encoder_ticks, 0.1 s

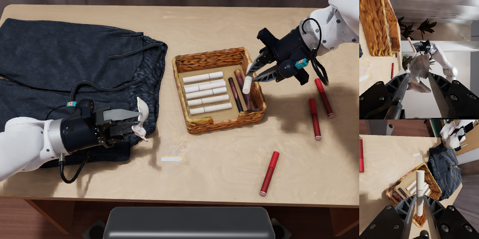R joints 22 -69 -79 -65 16 -59 -6, 498 -143 156, 1 64 -77, 41 70 58, 14. L joints 40 -38 7 -68 -119 38 -70, 387 93 154, 14 -98 14, -2 13 99, 38. Camera 8 3 851, 48 1 -88, 0 -100 -1
2295,1266,1152,1310,2235,1375,1982,14,2502,1611,2124,1275,694,2478,1252,38

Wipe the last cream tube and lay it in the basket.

2319,1283,1170,1249,2377,1372,2083,0,2502,1611,2124,1275,694,2478,1252,0
